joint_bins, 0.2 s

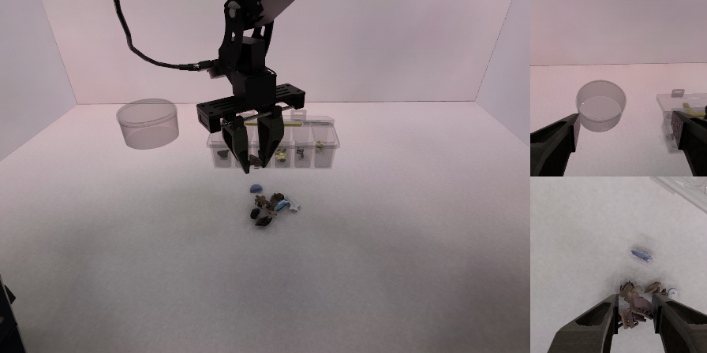R joints 46 31 5 -2 54 17, 300 31 79, 0 0 -100, 53 -85 0, 23. L joints -5 -55 61 -5 19 0, 270 268 335, 90 -12 -42, -9 -99 10, 69. Camera -101 11 337, 81 1 -59, 1 -100 -1

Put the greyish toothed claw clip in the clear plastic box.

127 129 127 128 129 126 59 128 128 128 128 128 128 255
